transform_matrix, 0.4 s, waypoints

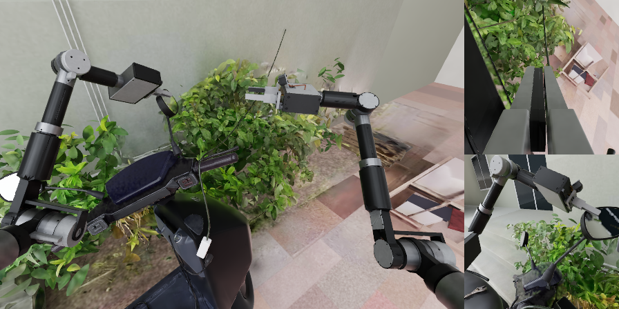R 716 -53 1307, 16 99 3, 98 -15 -14, 81. L 878 221 1244, 65 -60 -47, -33 -78 53, 0. Base. Camera 140 1 1518, 81 0 -58, 0 -100 0
right matrix: 0.133 0.978 0.158 0.716 -0.053 -0.152 0.987 -0.053 0.990 -0.140 0.031 1.307; gripper: 0.081
left matrix: 0.687 -0.334 0.645 0.878 0.187 -0.777 -0.601 0.221 0.702 0.534 -0.472 1.244; gripper: 0.000
base: 0.000 0.000 0.000

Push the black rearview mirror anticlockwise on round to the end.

right matrix: 0.134 0.978 0.158 0.715 -0.053 -0.152 0.987 -0.054 0.990 -0.141 0.032 1.308; gripper: 0.082
left matrix: 0.706 -0.321 0.632 0.880 0.176 -0.784 -0.596 0.239 0.686 0.532 -0.496 1.235
